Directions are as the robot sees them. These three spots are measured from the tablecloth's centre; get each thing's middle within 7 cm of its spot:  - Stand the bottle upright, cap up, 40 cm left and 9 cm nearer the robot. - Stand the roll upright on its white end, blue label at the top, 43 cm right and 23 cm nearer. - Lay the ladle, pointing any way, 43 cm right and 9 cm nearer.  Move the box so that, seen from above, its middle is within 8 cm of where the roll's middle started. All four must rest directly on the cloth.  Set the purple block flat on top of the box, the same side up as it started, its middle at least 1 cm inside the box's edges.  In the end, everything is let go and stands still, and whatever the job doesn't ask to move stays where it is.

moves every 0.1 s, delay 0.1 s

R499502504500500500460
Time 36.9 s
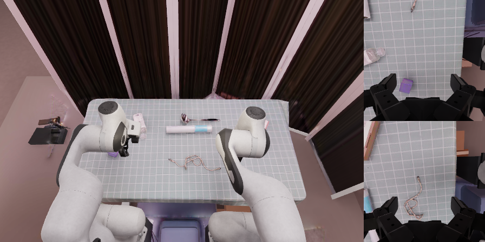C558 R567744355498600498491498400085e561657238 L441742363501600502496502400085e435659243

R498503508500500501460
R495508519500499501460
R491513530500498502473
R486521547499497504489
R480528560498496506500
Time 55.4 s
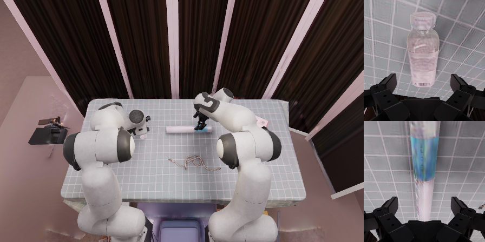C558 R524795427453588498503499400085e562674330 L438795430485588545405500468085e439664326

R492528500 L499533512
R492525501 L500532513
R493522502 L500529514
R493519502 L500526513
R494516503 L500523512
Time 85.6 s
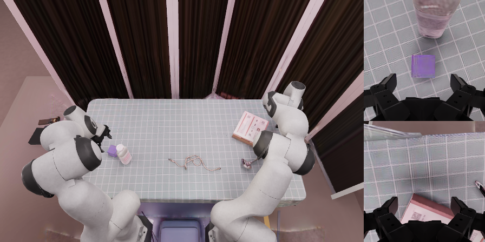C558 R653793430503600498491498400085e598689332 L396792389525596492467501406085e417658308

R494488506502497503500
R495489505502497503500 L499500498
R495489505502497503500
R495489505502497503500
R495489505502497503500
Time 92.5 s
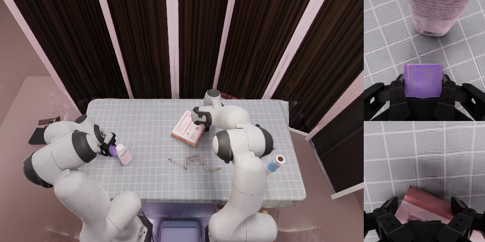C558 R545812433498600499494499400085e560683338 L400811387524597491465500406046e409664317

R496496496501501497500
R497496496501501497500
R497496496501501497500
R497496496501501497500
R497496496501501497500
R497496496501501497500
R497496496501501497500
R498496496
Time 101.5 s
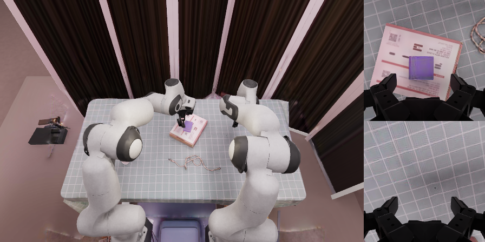C558 R586782424500600499471499404085e570665320 L512781423522597494473500404085e445671333

L493478475499502497500
L496489478499502497500
L499496484499502497500
L503499490499503497500
L505499495499503496500
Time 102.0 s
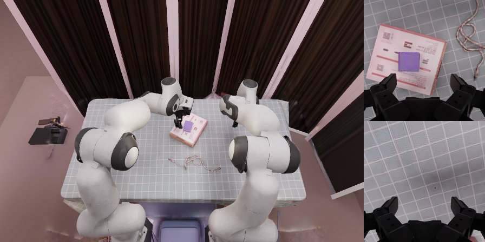C558 R586782424500600499471499404085e570665320 L507773417520598494474499403085e444664324

L507499498499503495500
L507498499499502495500
L507498499499502495500
L507498499500502496500
L507498499500503496500
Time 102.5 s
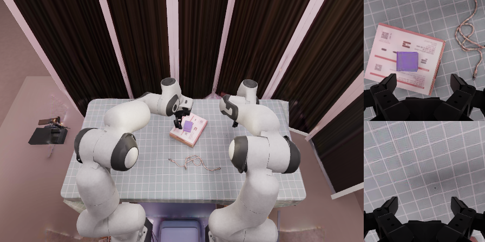C558 R586782424500600499471499404085e570665320 L507774416520598494474499403085e443663324

L507498499500503496500
L507498499500503496500
L507498499500503496500
L507498499500503496500
L506499499500502496500
L504499500
L502500501
hold
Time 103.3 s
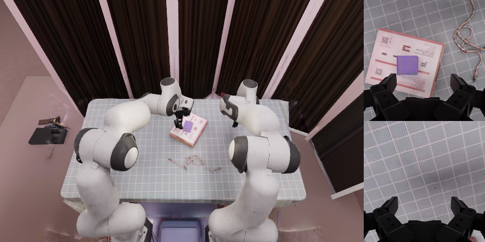C558 R586782424500600499471499404085e570665320 L509773416523597493472499404085e443663324

hold
hold
hold
hold
hold
hold
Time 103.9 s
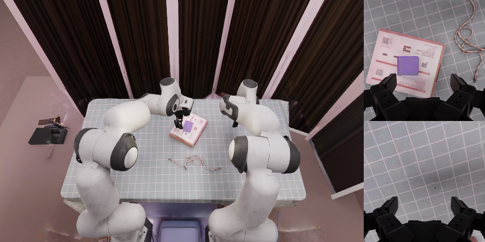C558 R586782424500600499471499404085e570665320 L509773416524597493472500404085e443663324

hold
hold
hold
hold
hold
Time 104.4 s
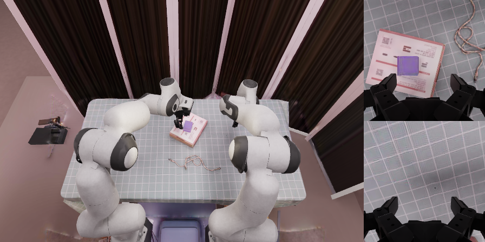C558 R586782424500600499471499404085e570665320 L509773416524597493472500404085e443663324

hold
hold
hold
hold
hold
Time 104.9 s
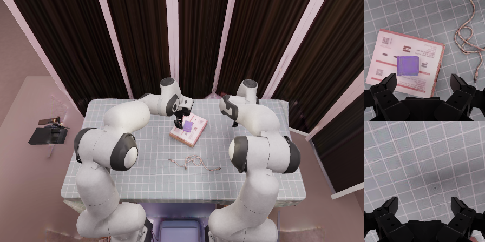C558 R586782424500600499471499404085e570665320 L509773416524597493472500404085e443663324

done
